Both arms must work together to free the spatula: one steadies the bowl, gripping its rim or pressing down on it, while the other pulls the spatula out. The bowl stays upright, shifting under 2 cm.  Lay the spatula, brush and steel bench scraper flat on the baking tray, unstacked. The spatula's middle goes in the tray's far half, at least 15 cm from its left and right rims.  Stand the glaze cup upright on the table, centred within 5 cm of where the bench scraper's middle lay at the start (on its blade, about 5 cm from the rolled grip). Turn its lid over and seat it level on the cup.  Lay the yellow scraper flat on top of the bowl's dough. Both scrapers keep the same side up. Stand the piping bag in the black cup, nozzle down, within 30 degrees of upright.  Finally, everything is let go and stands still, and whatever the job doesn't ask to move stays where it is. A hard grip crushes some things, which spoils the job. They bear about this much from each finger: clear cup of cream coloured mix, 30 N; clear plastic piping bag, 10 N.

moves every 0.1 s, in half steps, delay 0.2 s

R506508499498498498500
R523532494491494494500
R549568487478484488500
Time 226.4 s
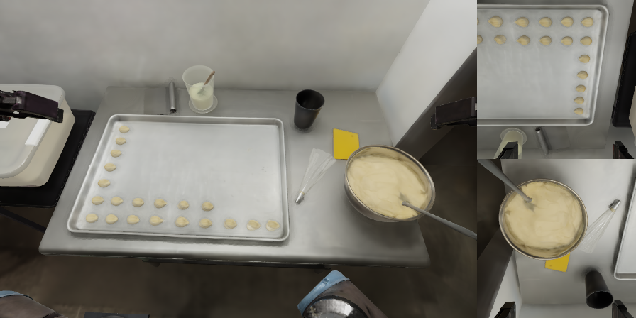C558 R591585322503587550400500505088 L409587328502588548400499505087

R576608475464474483500
R597646461453464481500
R610672443443454479500
R615688427435446480500
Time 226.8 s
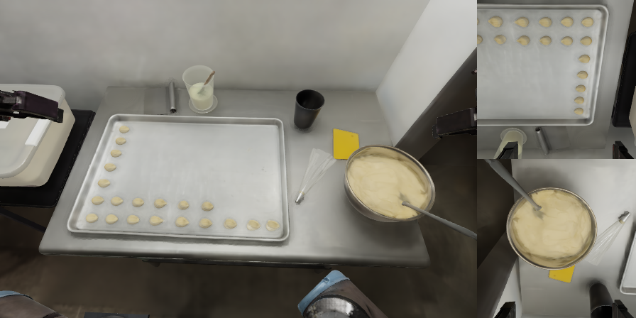C558 R596592320504590543400505500088 L409587328502588548400499505087

R611692415431438485500
R600684406431436489500
R586666406436438494500
R569638413445446500500
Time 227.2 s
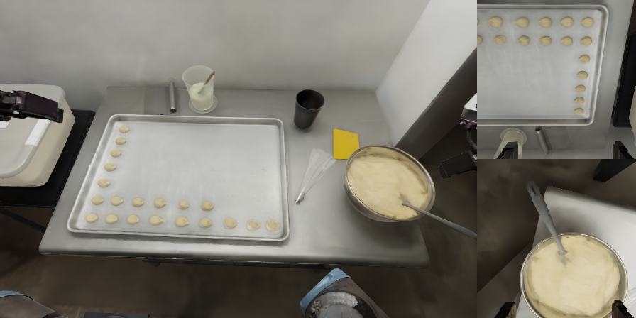C558 R610614313505598520403510477088 L409587328502588548400499505087

R549602432459458501500
R531566455473472501500
R517538473484484501500
R509520485492492501500
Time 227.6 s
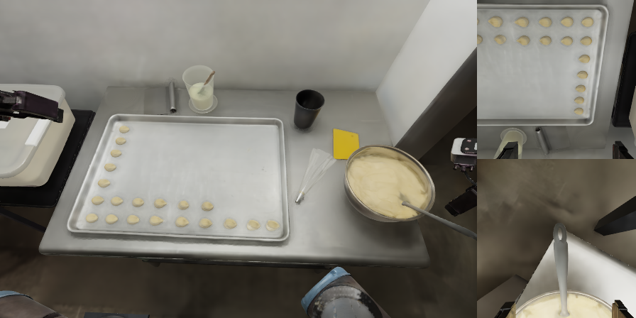C558 R619631302505600497411503454088 L409587328502588548400499505087

R503510492
R501504496
hold
hold
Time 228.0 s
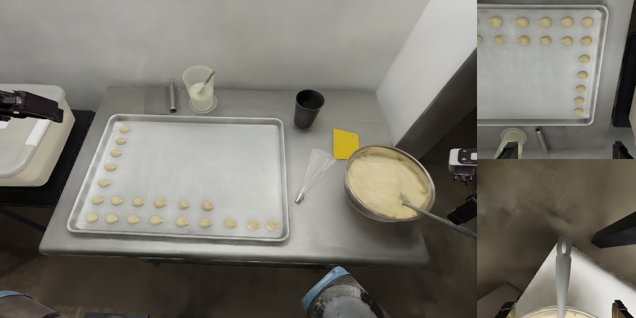C558 R620634300505600493414500449088 L409587328502588548400499505087

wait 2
L507498507
L530496526498504500500
L565494555494510499500
L612492589492516499500
L665494621488522500500
L721504648486528499500
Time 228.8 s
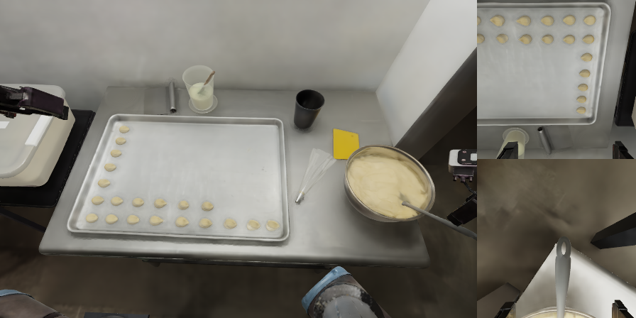C558 R620634300505600492414500449088 L413587331503588547400499507087

L688506620488522500500
L733522628486526499500
L779542630484530501500
L734538601487524502500
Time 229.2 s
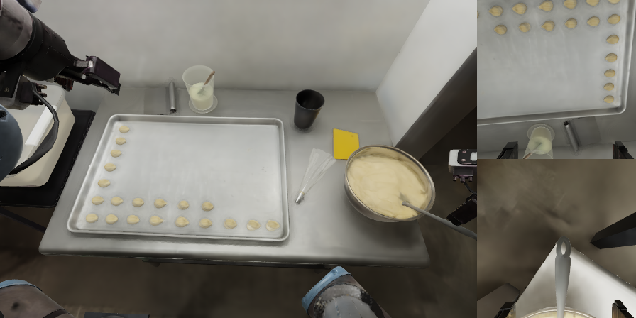C558 R620634300505600492414500449088 L434587347507591542401500517087

L789562601485530503500
L717552568489522502500
L777580565487526504500
L713566545489520502500
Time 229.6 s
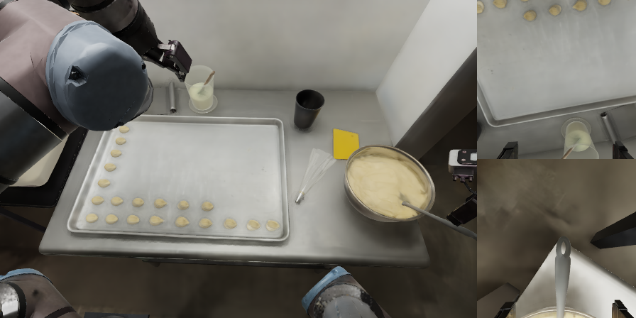C558 R620634300505600492414500449088 L464592360511593535404501528087

L780598537487526504500
L715578523489520504500
L777614510487524506500
L713592502491518504500
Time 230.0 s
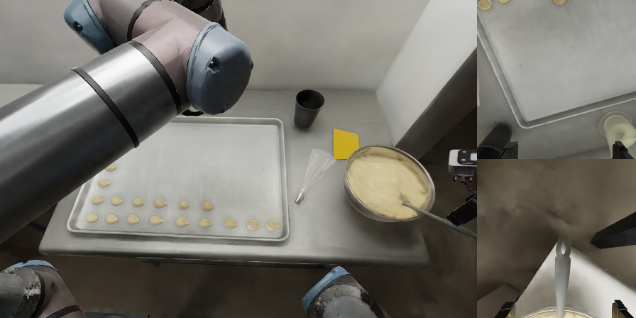C558 R620634300505600492414500449088 L494600367513595529407501537087

L767626484489522506500
L704600482491518504500
L747634460491522506500
L687604465493516505500
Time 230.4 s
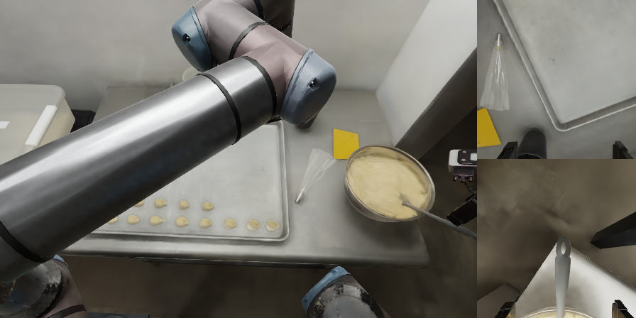C558 R620634300505600492414500449088 L523613368513596524411501545087

L720634442491520506500
L731650426491522506500
L686624436493518505500
L682630427493518505500
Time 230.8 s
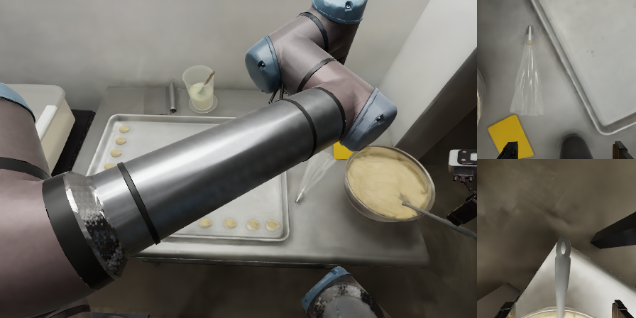C558 R620634300505600492414500449088 L549627363512597519415500552087

L657618429495514505500
L625598437495512505500
L587570455497508504500
L554544471
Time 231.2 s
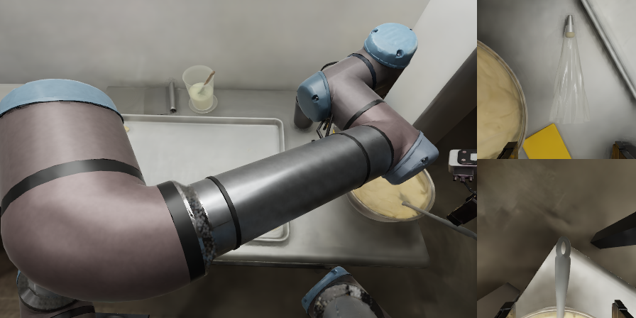C558 R620634300505600492414500449088 L571642355511598515419500559087

L529524485
L516512493
L507506497
L504502499
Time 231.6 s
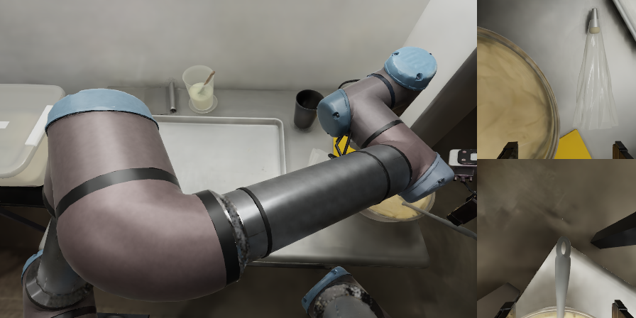C558 R620634300505600492414500449088 L579649350510598514421500561087

hold
hold
hold
hold
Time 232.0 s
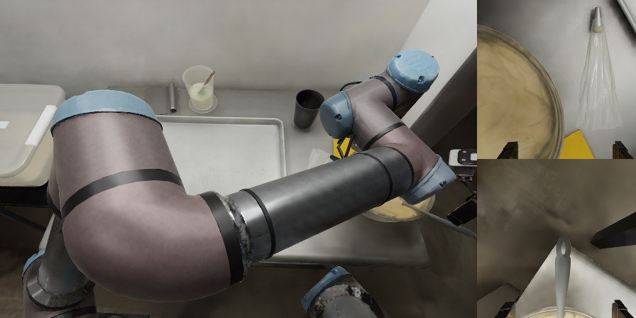C558 R620634300505600492414500449088 L580650350510598514421500561087

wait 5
R502512498500500500460 L497508495500500500460
R503522496500500500460 L498518489500500500460
R503532496500500500460 L500528490500500500460
R501538494 L502534490
R501534496500500502462 L503532492500500500460
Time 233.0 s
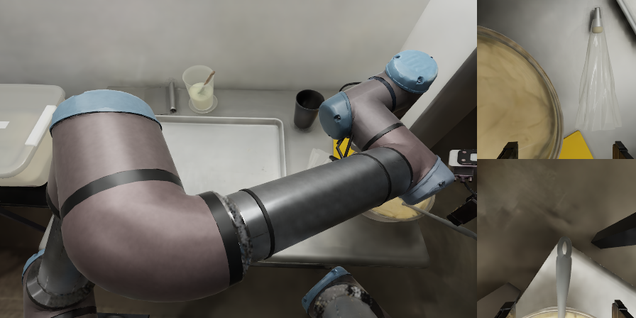C558 R621635300505600493414501449081 L580650350510598514421500561082

R501534496500500502475 L503534494500500500467
R501532496500500502489 L503534496500500500481
R501532496500500502488 L503534496498500500482
R499526496 L502528498498500500489
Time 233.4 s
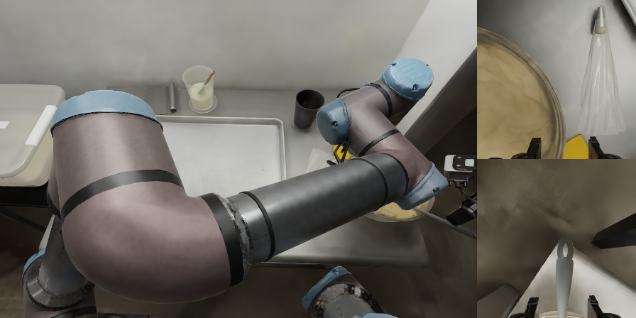C558 R621639299505600493414500449043 L580653349511598514420500561044

R498524498 L502526498
R498522498 L500524498
R498522498 L500522498
R500522498 L500520498
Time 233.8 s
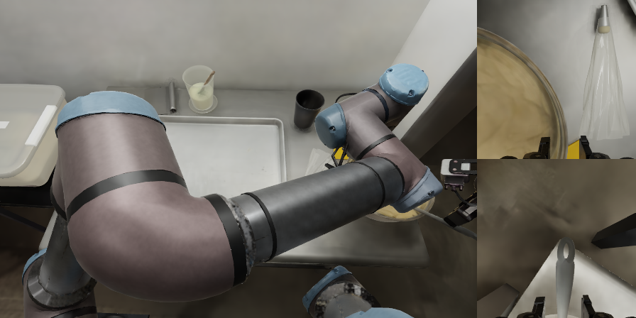C558 R621642299504600493414500449036 L580656349511598514420500561030

R500520498 L500518498
R500518498 L500516498
R498516498 L500512498
R498516498 L500510500
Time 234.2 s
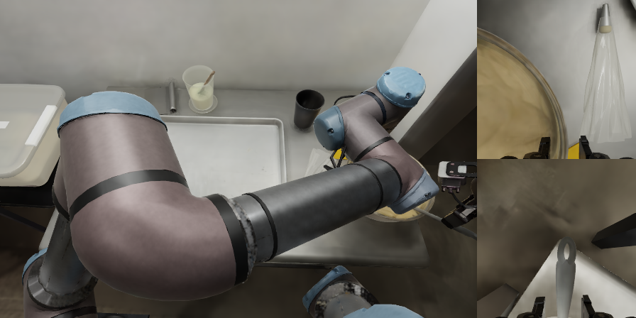C558 R621644299504600493414500449036 L580658349511598514420500561030

R498516498 L502508500
R498514498 L502508500
R498514498 L502506500
R498512498 L502504498
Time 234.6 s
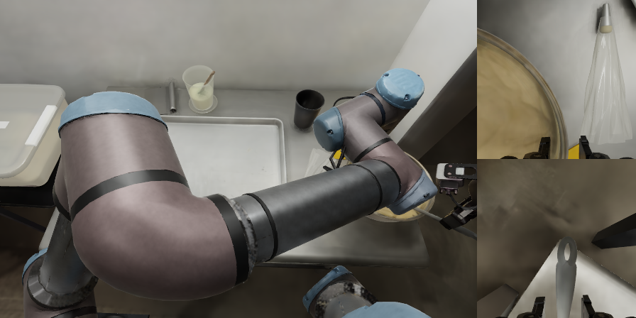C558 R621646299504600493414500449036 L580659349511598514420500561030

R498510498
R500510498
R500510498
R500512498
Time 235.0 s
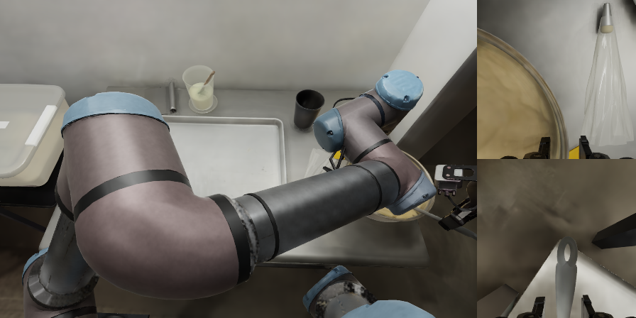C558 R621647299504600493414500449036 L580660349511599513420500561030

R498512498
R498512500
R498512500
R498512500
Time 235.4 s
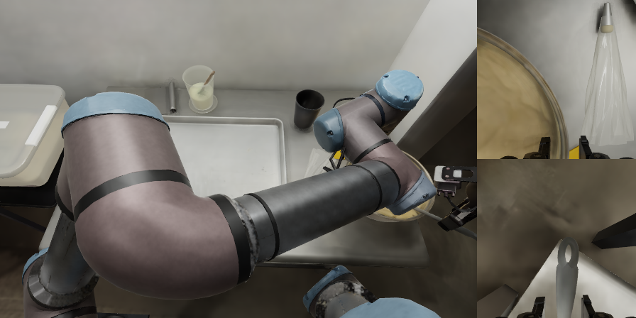C558 R621648298504600493414500449036 L580660349511599513420500561030

R498510498
R498508498500500500464 L498498502502500500470
R498506498500500500464 L498498502502500500470
R498504500500500500464 L498498502502500500470
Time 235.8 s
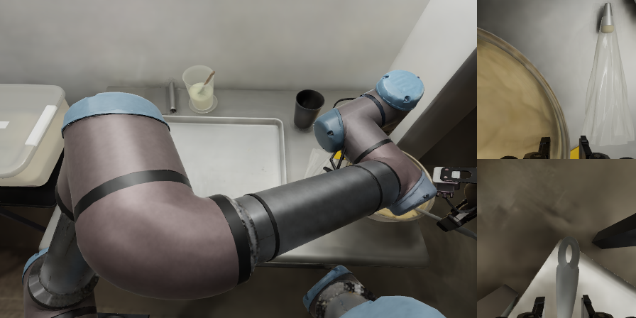C558 R621649298504600493414500449036 L580660349511599513420500561030

hold
R498502500500500500477 L498500500500500500481
R498502500500500500483 L498502502500500500489
R498502498500500500483 L498502502500500500489
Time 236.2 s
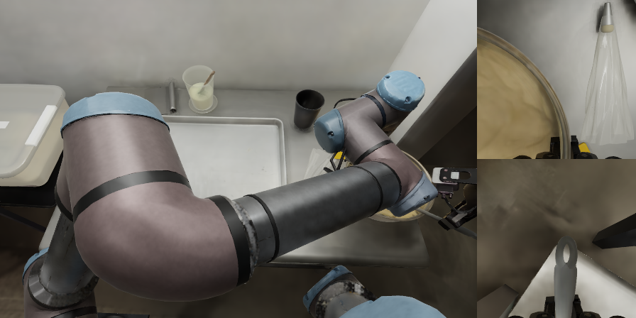C558 R621649298504600493414500449018 L580659349511598514421500561011

R498500500500500500483 L500502502500500500489
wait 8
R508490489
R514482478
R526468460
R536456448
R542444435
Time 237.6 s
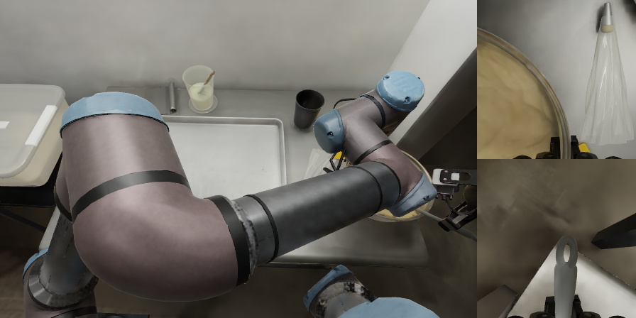C558 R621649297504600493414500449018 L580659349511598514421500561011

R548436425
R551432420
R554428416
R549420421
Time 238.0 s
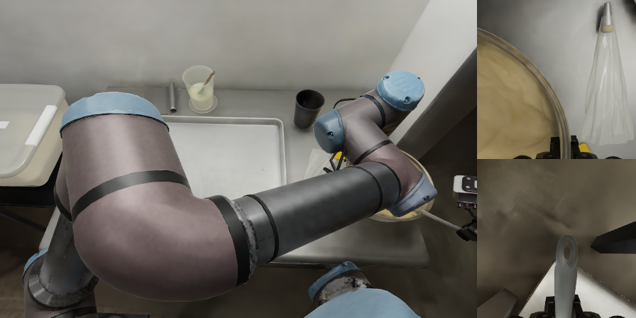C558 R626643290504600493414500449018 L580659349511598514421500561011

R545412431
R534400445
R526390458
R517412473
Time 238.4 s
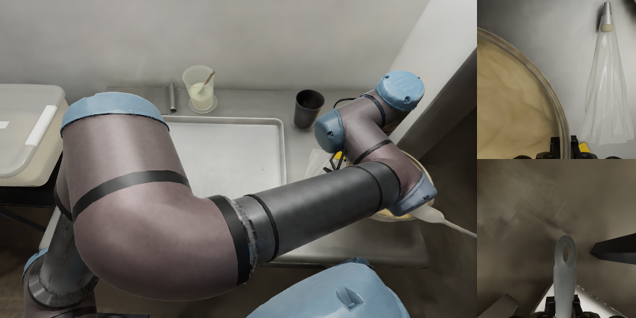C558 R632634280504600493414500449017 L580659349511598514421500561011

R511438484
R508462491
R505480497
R504488499
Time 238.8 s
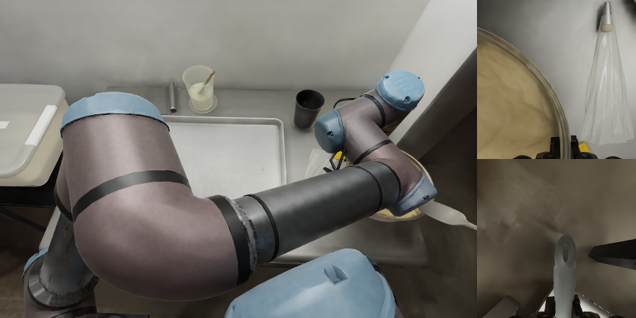C558 R634624276504600493414500449017 L580659349511598514421500561011

R504492501
R504496501
hold
hold
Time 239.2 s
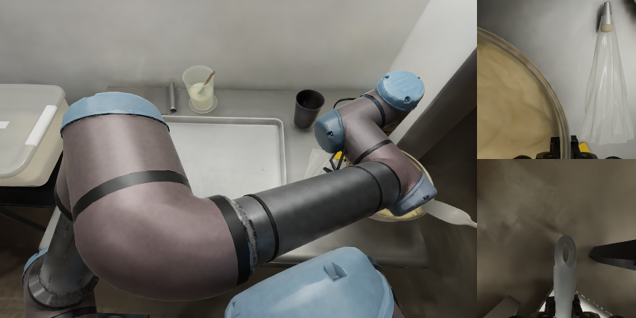C558 R634622276504600493414500449017 L580659349511598514421500561011

hold
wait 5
L498500500500500500519
L498500500500500500519
L498500500500500500519
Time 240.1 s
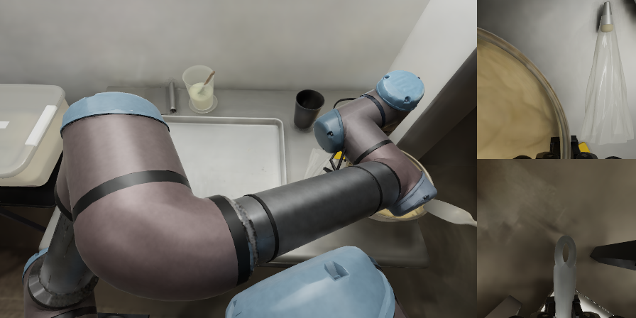C558 R635622276505600493414500449017 L580659349511598514421500561011

L498500500500500500519
L500500498498500500514
hold
hold
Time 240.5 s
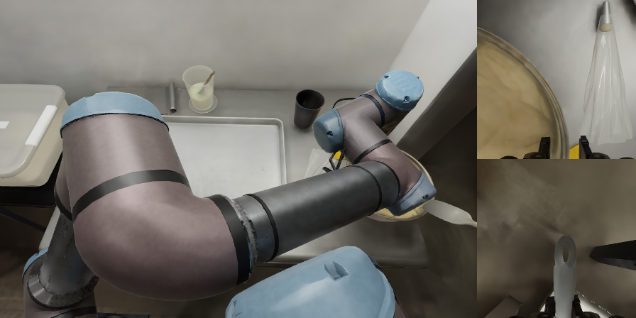C558 R634622276504600493414500449017 L580659349511598514421500561030

hold
hold
hold
hold
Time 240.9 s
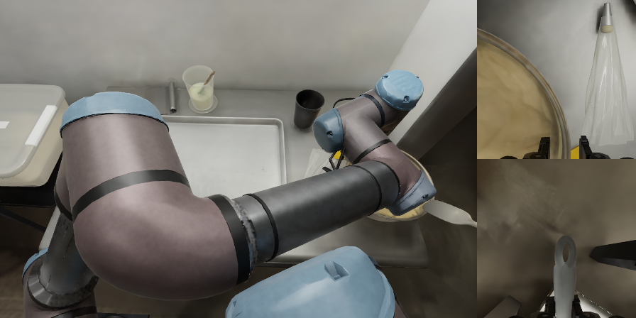C558 R634622276504600493414500449017 L580659349511598514421500561030

hold
L491480506
L483458513
L465436522502500502508
L452418530502500500508
L432410538502500500514
L414406545500500500514
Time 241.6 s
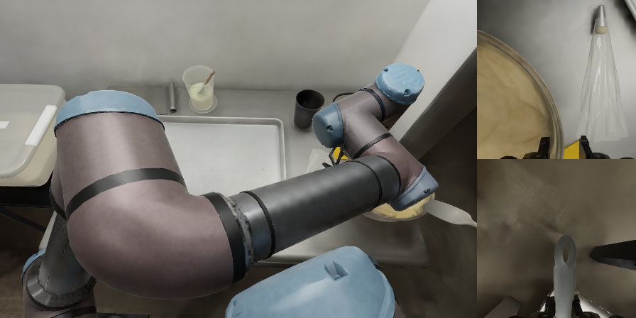C558 R634622276504600493414500449017 L578656350511599513421500561030

L403402552500500500515
L395404552500500500512
L418426540500500500508
L442450526500500500506
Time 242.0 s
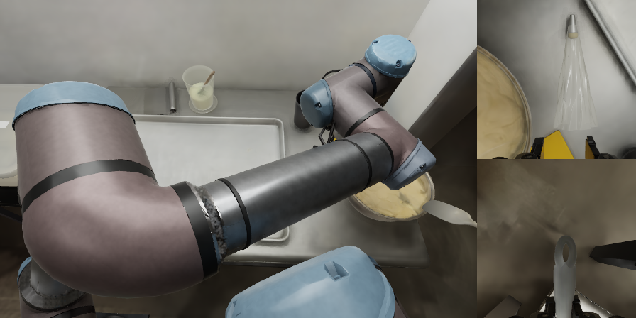C558 R634622276504600493414500449017 L569645355510599514421500561043

L467472514
L482486507
L491492503
L496496501
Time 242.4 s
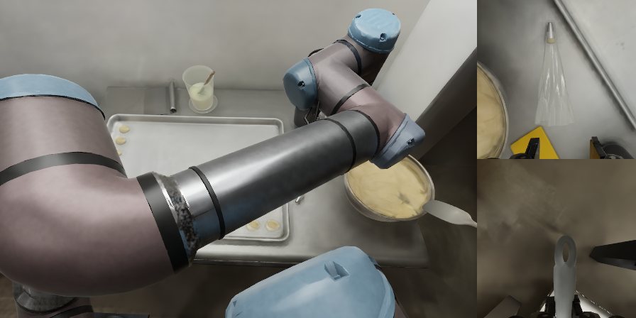C558 R634622276504600493414500449017 L561638359510599514421500561050

hold
hold
hold
L502502498
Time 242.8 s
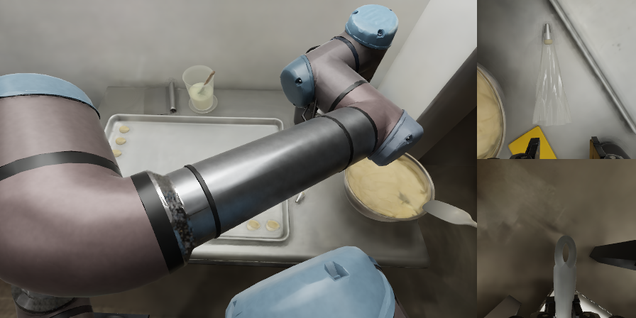C558 R634622276504600493414500449017 L560637360510599514421500561050

L502502498
L502502498
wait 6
L476506520500496500500
L409514573502482498500
L308526640507464495500
L320520630507466495500
L223528671511452494500
L277522628509462496500
L180534651511448496500
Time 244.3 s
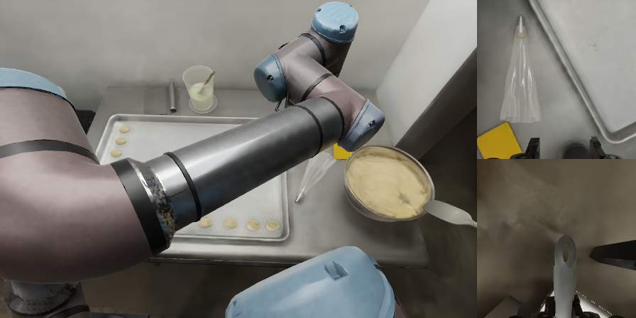C558 R634622276504600493414500449017 L545640372510598516415500552050

L246526610509458497500
L305518578507468497500
L227526580509456497500
L284520558507466497500
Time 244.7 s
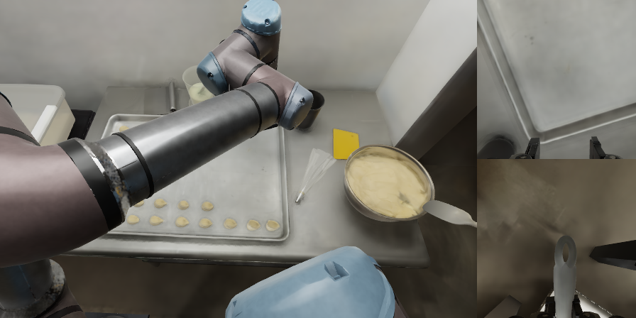C558 R634622276504600493414500449017 L513644389508597522406500535050

L184530562511450498500
L248522542509460497500
L192530529511452498500
L268520515508464499500
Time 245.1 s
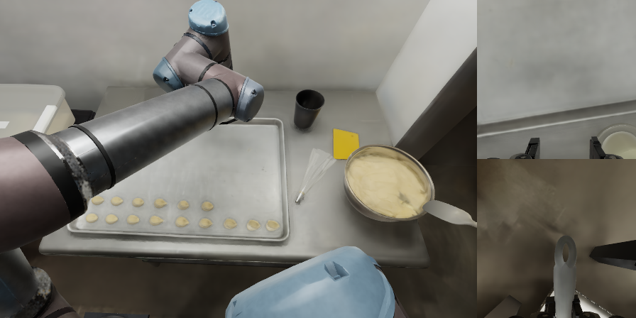C558 R634622276504600493414500449017 L484647397505596526402500520050

L252524502510462500500
L292518493508468499500
L345512490506476499500
L400506492504484501500
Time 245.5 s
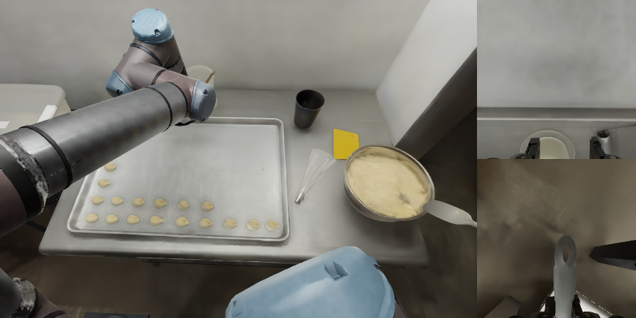C558 R634622276504600493414500449017 L452651400501595530400500503050

L444502494502490500500
L472498497
L486496499
L492496501
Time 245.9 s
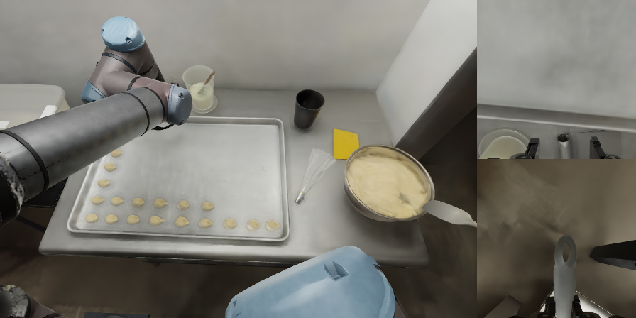C558 R634622276504600493414500449017 L438652399498595531400500495050

L496496501
hold
hold
hold
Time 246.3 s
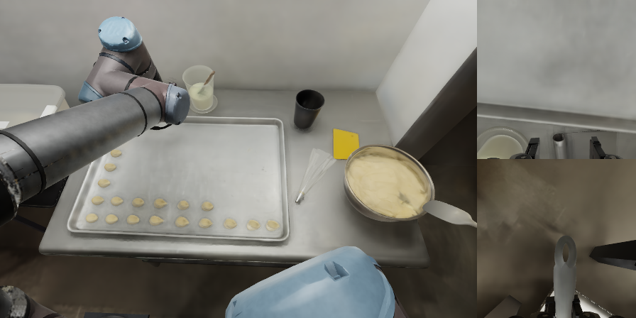C558 R634622276504600493414500449017 L436652399498595532400500494050

hold
L501512514
L499542553502494500500
L494586599504488501500
L488630634504482501500
L481652647504480499500
L481642627504482499500
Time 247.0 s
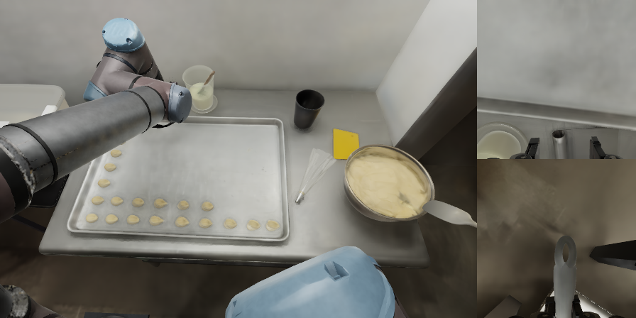C558 R634622276504600493414500449017 L436656404497595532400500491050

L486606589502488500500
L490570555502492500500
L495540530
L497520514
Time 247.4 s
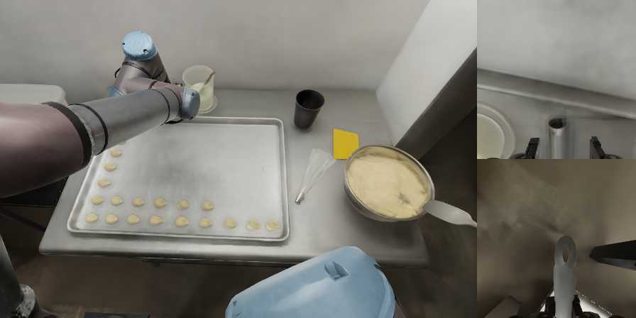C558 R634622276504600493414500449017 L434672419495594534401500484050

L499512506
L499506504
L500504502
hold
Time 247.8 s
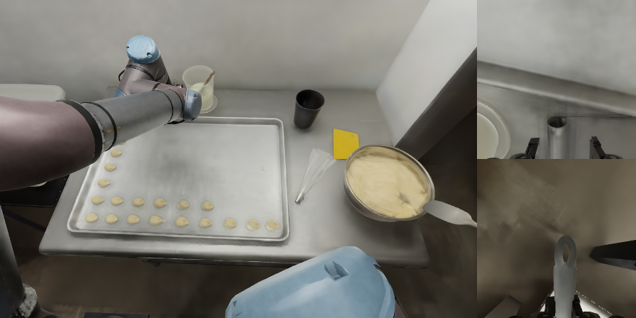C558 R634622276504600493414500449017 L433675422494594534401500483050

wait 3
R494498511
R474498540505500495490
R446496582512500492490
R410492624519498487490
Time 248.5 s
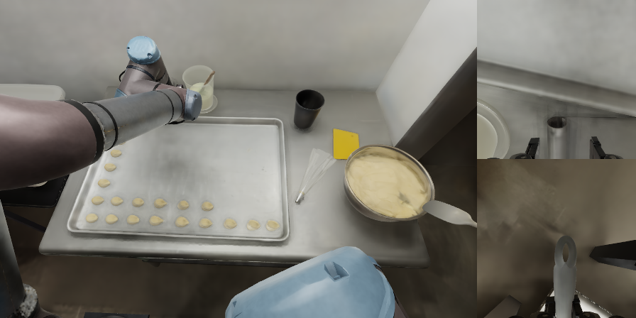C558 R634622277504600493414500449017 L433675422494594534402500483050

R368490657527496487490
R330488672533496488490
R302484669536494492490
R339488627529496497490
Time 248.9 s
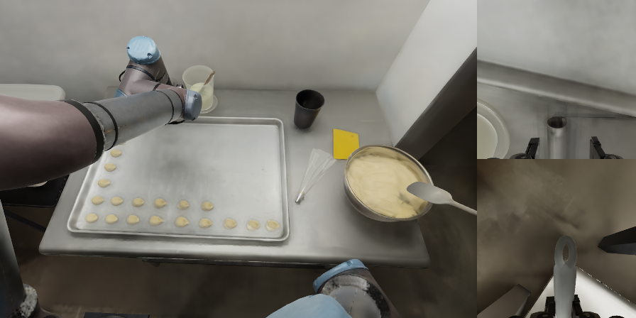C558 R625621290509600500415508449017 L433675422494594534402500483050

R336488606528496501490
R348488584526496503490
R372490564522496504490
R407492542514496503490
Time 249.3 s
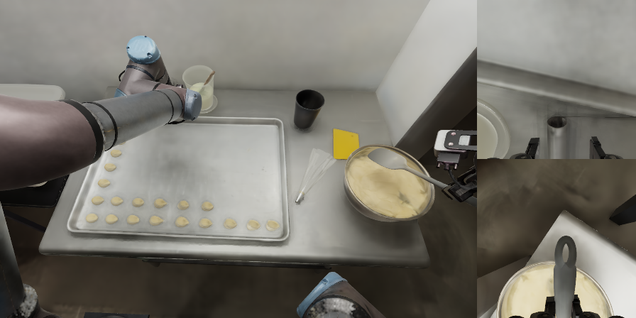C558 R604619307512598513416517449017 L433675422494594534401500483050

R443496524508498501490
R469498513
R485500505
R493500503
